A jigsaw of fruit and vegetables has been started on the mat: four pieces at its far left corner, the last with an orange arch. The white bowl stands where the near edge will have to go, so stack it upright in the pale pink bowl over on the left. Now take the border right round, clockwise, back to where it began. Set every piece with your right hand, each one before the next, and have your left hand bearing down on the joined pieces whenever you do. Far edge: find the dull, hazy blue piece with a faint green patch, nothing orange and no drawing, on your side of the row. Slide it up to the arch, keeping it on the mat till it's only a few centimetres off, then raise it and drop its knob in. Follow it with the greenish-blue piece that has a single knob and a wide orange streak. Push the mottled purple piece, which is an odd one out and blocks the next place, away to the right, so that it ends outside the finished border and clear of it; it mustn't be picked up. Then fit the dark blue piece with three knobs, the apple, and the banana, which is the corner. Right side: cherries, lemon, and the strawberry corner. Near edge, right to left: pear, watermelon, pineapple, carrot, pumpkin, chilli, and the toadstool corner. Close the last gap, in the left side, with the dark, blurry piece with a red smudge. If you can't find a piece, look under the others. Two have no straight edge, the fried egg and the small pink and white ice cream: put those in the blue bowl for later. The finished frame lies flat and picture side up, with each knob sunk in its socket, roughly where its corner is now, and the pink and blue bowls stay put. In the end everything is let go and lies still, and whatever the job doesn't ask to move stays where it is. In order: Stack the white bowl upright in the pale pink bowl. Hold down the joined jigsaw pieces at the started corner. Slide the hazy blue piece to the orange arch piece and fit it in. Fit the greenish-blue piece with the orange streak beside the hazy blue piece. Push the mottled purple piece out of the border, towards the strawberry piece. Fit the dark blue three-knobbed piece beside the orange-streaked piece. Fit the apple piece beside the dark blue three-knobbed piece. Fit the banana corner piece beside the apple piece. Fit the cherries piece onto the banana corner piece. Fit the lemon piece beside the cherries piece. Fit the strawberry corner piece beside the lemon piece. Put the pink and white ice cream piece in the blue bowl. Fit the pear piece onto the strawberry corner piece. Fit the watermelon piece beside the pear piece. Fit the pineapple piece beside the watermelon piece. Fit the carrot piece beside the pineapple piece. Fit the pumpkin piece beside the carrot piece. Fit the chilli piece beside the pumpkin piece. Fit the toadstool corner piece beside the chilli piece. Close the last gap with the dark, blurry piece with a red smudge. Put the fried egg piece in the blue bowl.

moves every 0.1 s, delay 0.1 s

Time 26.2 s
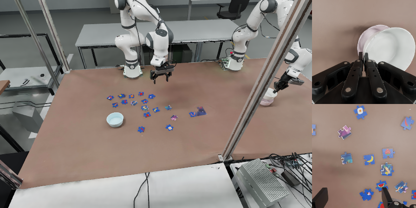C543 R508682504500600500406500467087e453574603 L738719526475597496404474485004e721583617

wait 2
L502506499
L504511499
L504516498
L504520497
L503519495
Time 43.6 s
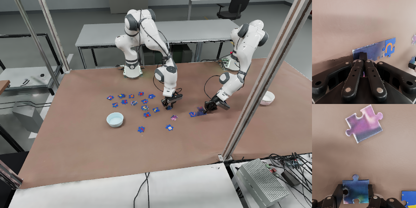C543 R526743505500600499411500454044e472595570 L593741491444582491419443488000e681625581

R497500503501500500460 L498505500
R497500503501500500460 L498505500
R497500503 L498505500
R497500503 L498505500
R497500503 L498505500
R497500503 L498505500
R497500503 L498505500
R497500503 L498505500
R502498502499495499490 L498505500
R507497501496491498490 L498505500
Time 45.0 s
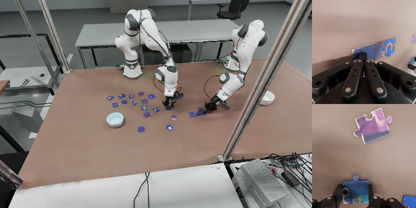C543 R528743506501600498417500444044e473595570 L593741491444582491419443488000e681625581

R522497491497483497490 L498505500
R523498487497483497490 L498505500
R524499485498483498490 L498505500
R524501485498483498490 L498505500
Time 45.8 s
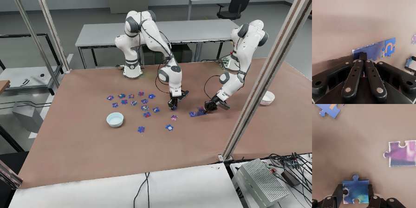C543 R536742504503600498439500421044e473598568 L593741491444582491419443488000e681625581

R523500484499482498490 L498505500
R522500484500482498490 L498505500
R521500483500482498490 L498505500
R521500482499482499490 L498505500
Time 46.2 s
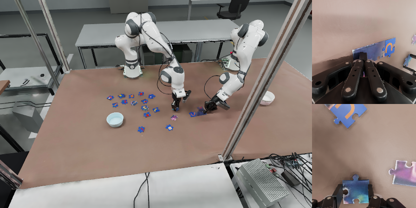C543 R541742502504600498454500411044e474601565 L593741491444582491419443488000e681625581

R522500482499482499490 L498505500
R522500482499483499490 L498505500
R522500482499483498490 L498505500
R521501481499483498490 L498505500
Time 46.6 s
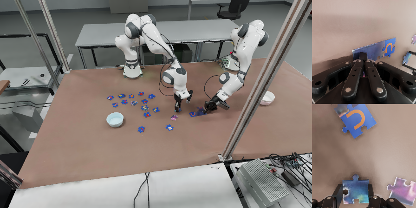C543 R544742498503600499469500405044e474604563 L593741491444582491419443488000e681625581

R520501481499482498490 L498505500
R520501481500482498490 L498505500
R520500480500483498490 L498505500
R520500480499483498490 L498505500
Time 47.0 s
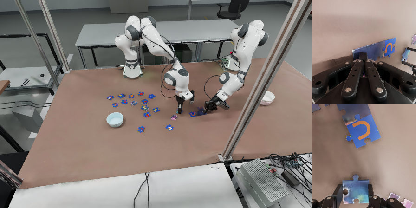C543 R547742495504600500484500401044e475607560 L593741491444582491419443488000e681625581

R520500479499483498490 L498505500
R520501480499483498490 L498505500
R519501480500483498490 L498505500
R519500479500483498490 L498505500
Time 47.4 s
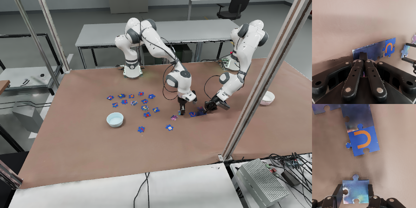C543 R550742491504600501500501400044e475611558 L593741491444582491419443488000e681625581

R518500479499484498490 L498505500
R518500478499484498490 L498505500
R516501483499489498490 L498505500
R513501488499493498490 L498505500
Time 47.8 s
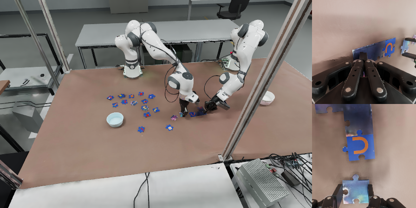C543 R553742486504600502517501401044e475615555 L593741491444582491419443488000e681625581

R511497492499496500490 L498505500
R510493494499497501490 L498505500
R513490496498498502490 L498505500
R516489496498498502490 L498505500
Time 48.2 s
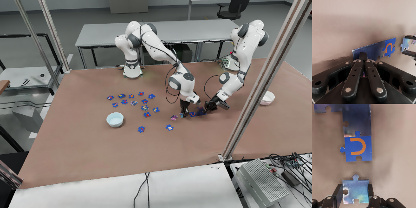C543 R553742485503600502520502402044e476617555 L593741491444582491419443488000e681625581

R519492498498498502490 L498505500
R520494498 L498505500
R520497498 L498505500
R519500497 L498505500
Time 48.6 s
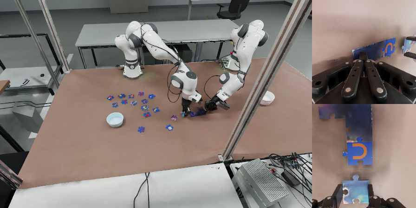C543 R555740486501600502522502402044e477617555 L593741491444582491419443488000e681625581

R519501496 L498505500
R518501496 L498505500
R516501495 L498505500
R513500495 L498505500
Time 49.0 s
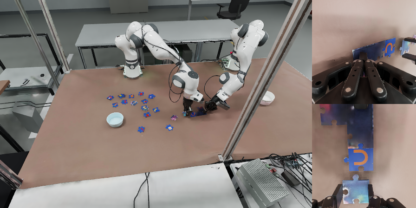C543 R558740486501600502523502403044e479618556 L593741491444582491419443488000e681625581

R511500494 L498505500
R510500494 L498505500
R510500495 L498505500
R510500495 L498505500
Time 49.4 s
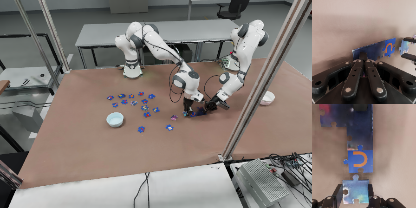C543 R559740486501600502523502403044e479619555 L593741491444582491419443488000e681625581

R509500496 L498505500
R507501497 L498505500
R503501498 L498505500
L498505500
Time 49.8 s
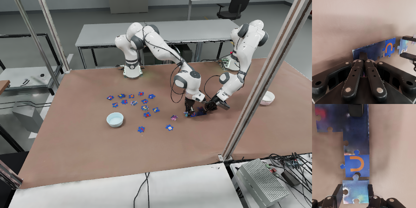C543 R561740485501600501522500402044e480620555 L593741491444582491419443488000e681625581

L498505500
R498499500 L498505500
R498499500 L498505500
R498499500 L498505500
R498499500 L498505500
L498505500
L498505500
L498505500
L498505500
L498505500
L498505500
L498505500
L498505500
L498505500
L498505500
R499500501 L498505500
R499502501 L498505500
R499504501 L498505500
R499506501 L498505500
R500506501 L498505500
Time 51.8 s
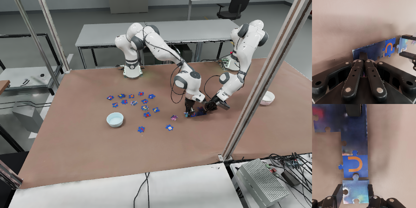C543 R561740485501600500522500402044e481620555 L593741491444582491419443488000e681625581

R500506502 L498505500
R501506502 L498505500
R501506502 L498505500
R501506502 L498505500
R501506502 L498505500
R501505502 L498505500
R501504501 L498505500
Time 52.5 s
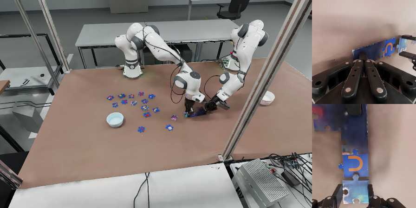C543 R561741485500600501522501402044e481621555 L593741491444582491419443488000e681625581

R502503500 L498505500
R502501499 L498505500
R502500499 L498505500
R502500499 L498505500
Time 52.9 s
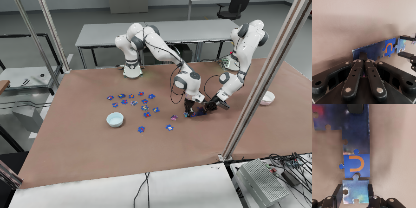C543 R561742485500600501522501402044e481621555 L593741491444582491419443488000e681625581

R502500499 L498505500
L498505500
L498505500
L498505500
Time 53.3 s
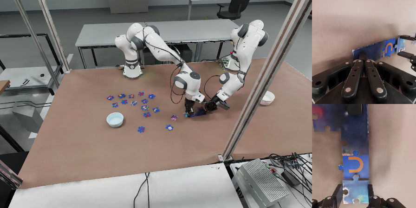C543 R561742485501600500522500402044e481621555 L593741491444582491419443488000e681625581

L498505500
L498505500
L498505500
R500500499 L498505500
L498505500
L498505500
L498505500
L498505500
L498505500
L498505500
L498505500
L498505500
R501500499 L498505500
L498505500
L498505500
L498505500
L498505500
L498505500
L498505500
L498505500
L498505500
L498505500
L498505500
L498505500
L498505500
L498505500
L498505500
L498505500
L498505500
L498505500
L498505500
L498505500
L498505500
L498505500
L498505500
L498505500
L498505500
R499499501500500500514 L498505500
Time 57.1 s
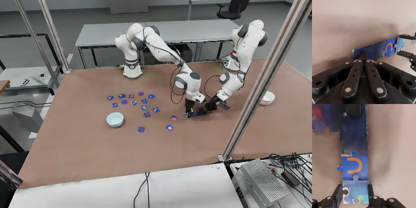C543 R562742485501600500522500402044e481621555 L593741491444582491419443488000e681625581

R499499501500500500508 L498505500
R499499501500500500508 L498505500
L498505500
L498505500
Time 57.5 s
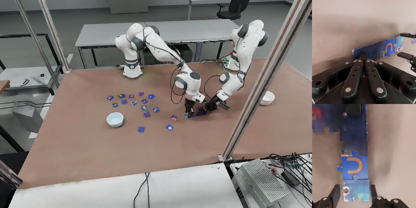C543 R562742485501600500522500402052e481621555 L593741491444582491419443488000e681625581

L498505500
L498505500
L498505500
L498505500
L498505500
R498502500 L498505500
R497505500 L498505500
R496505500500500501500 L498505500
R497505501 L498505500
R498505501 L498505500
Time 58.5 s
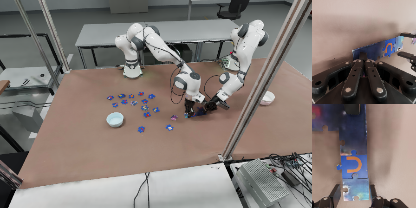C543 R561742484501600500522500402052e481621555 L593741491444582491419443488000e681625581

R499505502 L498505500
R499505502 L498505500
R499506502 L498505500
R499505501 L498505500
R499504500 L498505500
R500502500 L498505500
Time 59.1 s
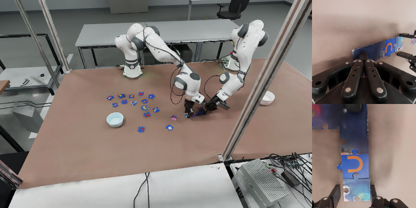C543 R561743485500600500522500402052e481622555 L593741491444582491419443488000e681625581

L498505500
L498505500
L498505500
L498505500
L498505500
L498505500
L498505500
L498505500
L498505500
R501499499500500500495 L498505500
R501499499500500500495 L498505500
R500499499500500500490 L498505500
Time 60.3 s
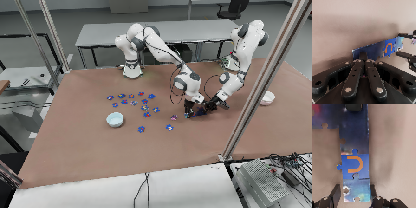C543 R561744485500600500522500402049e481622555 L593741491444582491419443488000e681625581

R500500500500500500495 L498505500
R500500500500500500460 L498505500
R500500500500500500460 L498505500
R500500500500500500460 L498505500
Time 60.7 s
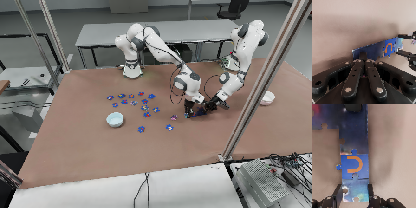C543 R561743485500600500522500402044e481622555 L593741491444582491419443488000e681625581

R500500500500500500460 L498505500
L498505500
L498505500
L498505500
L498505500
L498505500
L498505500
R500499500 L498505500
R500497500500500501490 L498505500
R500496500500500502490 L498505500
R500494500 L498505500
R499494500 L498505500
R498495499 L498505500
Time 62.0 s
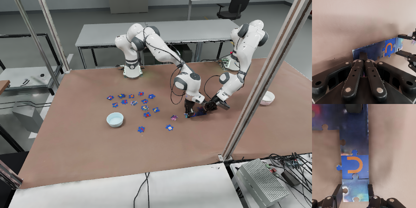C543 R561743485500600500523500403044e481622555 L593741491444582491419443488000e681625581

R497495499 L498505500
R497496499 L498505500
R496496499 L498505500
R496496500 L498505500
R497496499 L498505500
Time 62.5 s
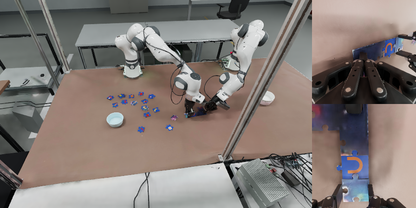C543 R561743485500600500523500403044e482622555 L593741491444582491419443488000e681625581

R499497500 L498505500
L498505500
L498505500
L498505500
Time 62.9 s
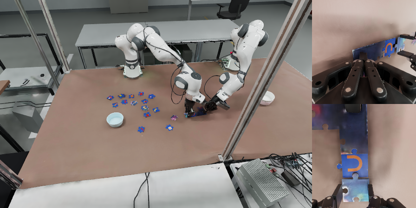C543 R561742485498600500522500402044e482622555 L593741491444582491419443488000e681625581

L498505500
L498505500
L498505500
R499500500500500501490 L498505500
L498505500
L498505500
L498505500
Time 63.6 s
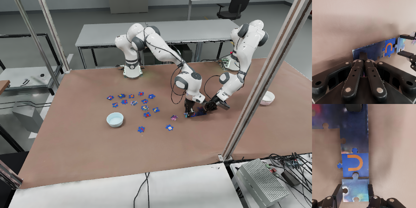C543 R560742485498600500522501402044e482622555 L593741491444582491419443488000e681625581

L498505500
L498505500
L498505500
L498505500
L498505500
L498505500
L498505500
L498505500
L498505500
L498505500
L498505500
L498505500
L498505500
L498505500
L498505500
L498505500
R501501500 L498505500
L498505500
L498505500
L498505500
L498505500
L498505500
L498505500
L498505500
L498505500
L498505500
L498505500
R500502500 L498505500
L498505500
L498505500
L498505500
L498505500
L498505500
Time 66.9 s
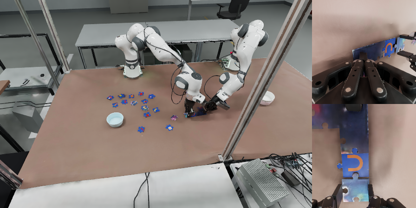C543 R560742485497600500522501402044e482622555 L593741491444582491419443488000e681625581

L498505500
L498505500
L498505500
R501500500500500500514 L498505500
R501500500500500500508 L498505500
R501500500500500500508 L498505500
L498505500
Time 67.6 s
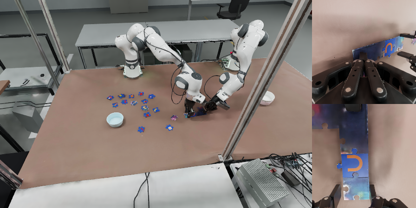C543 R561742485497600500522501402052e482622555 L593741491444582491419443488000e681625581

L498505500
L498505500
L498505500
L498505500
L498505500
L498505500
R492491502500504500500 L498505500
R484482504500508500500 L498505500
R470480507500515500500 L498505500
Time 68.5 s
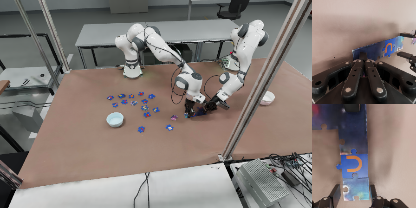C543 R561742484497600500520500402052e482622555 L593741491444582491419443488000e681625581

R456480513500519499500 L498505500
R458483516501516499500 L498505500
R453488521501518498500 L498505500
R451491524501521497500 L498505500
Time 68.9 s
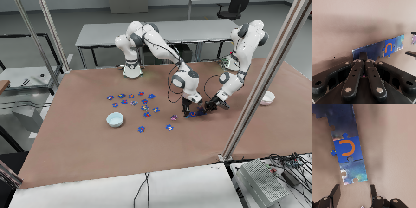C543 R553739483496600499504499400052e479616556 L593741491444582491419443488000e681625581

R460493523501517497500 L498505500
R456493525501518497500 L498505500
R453492525501520497500 L498505500
R461492523501517497500 L498505500
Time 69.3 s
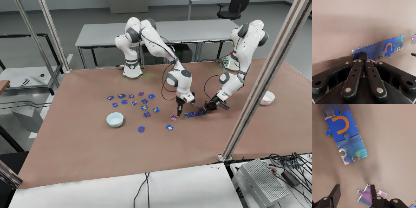C543 R542739486496600499486498401052e474609559 L593741491444582491419443488000e681625581

R457492523501519497500 L498505500
R454492524500521497500 L498505500
R461493522500518497500 L498505500
R457492523500519497500 L498505500
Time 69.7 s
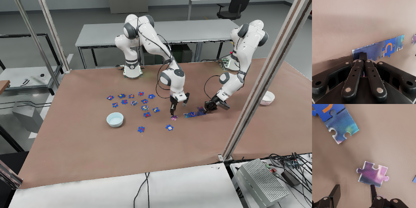C543 R531739488496600499467498406052e470603561 L593741491444582491419443488000e681625581

R454492524500521497500 L498505500
R461492522500518497500 L498505500
R457492523500519497500 L498505500
R454491524500521497500 L498505500
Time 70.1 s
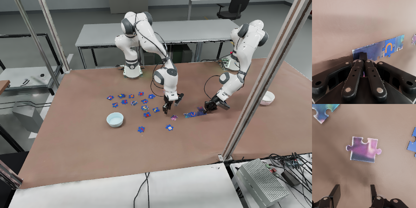C543 R521739491496600500451498413052e467598564 L593741491444582491419443488000e681625581

R461492522500518497500 L498505500
R457491522500520497505 L498505500
R455492523499522497505 L498505500
R462492521499518497505 L498505500
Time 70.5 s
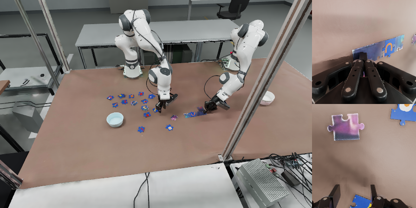C543 R510739493497600500435498424055e463595567 L593741491444582491419443488000e681625581

R458492523499519497500 L498505500
R455492524499522497500 L498505500
R462492522499518497500 L498505500
R460492522499518497500 L498505500
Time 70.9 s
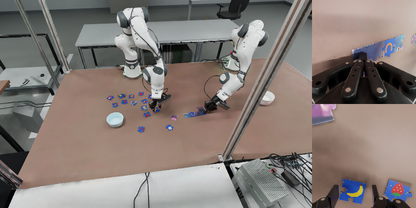C543 R500739496497600500422498437057e460591569 L593741491444582491419443488000e681625581

R462493522499518497500 L498505500
R463493521499518497500 L498505500
R472493519499513498500 L498505500
R476494518499511498500 L498505500
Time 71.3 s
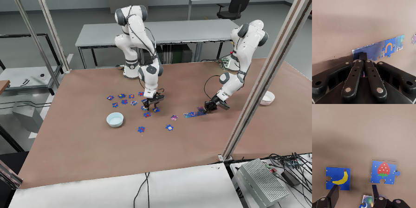C543 R490739498498600501413499450057e458589572 L593741491444582491419443488000e681625581

R480496517499511498500 L498505500
R480497516499511497500 L498505500
R481497515499510497500 L498505500
R481496515499508498500 L498505500
